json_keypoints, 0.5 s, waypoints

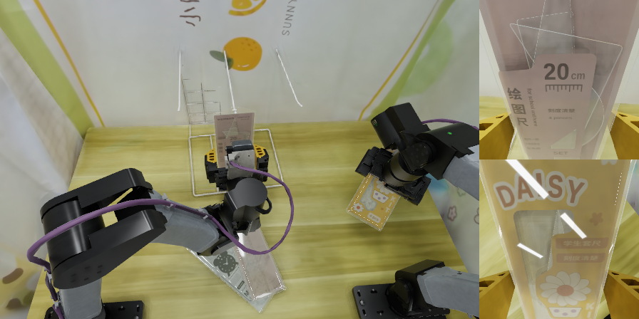R 233 -323 148, 31 -26 -92, -64 -77 0, 83. L 316 21 168, 100 7 -3, 7 -100 2, 85. Camera -73 52 709, 56 -6 -83, -7 -100 3
{"right": {"points": [196.5, -291.5, 257.6, 266.3, -283.3, 147.7, 200.4, -362.2, 147.9]}, "left": {"points": [196.8, 13.3, 172.1, 320.0, -31.2, 169.3, 312.9, 73.8, 167.5]}}

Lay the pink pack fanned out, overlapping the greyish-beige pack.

{"right": {"points": [197.5, -292.0, 257.8, 260.6, -290.1, 147.2, 206.0, -355.6, 147.8]}, "left": {"points": [161.4, 16.2, 164.8, 284.9, -14.9, 159.8, 276.7, 70.3, 160.9]}}
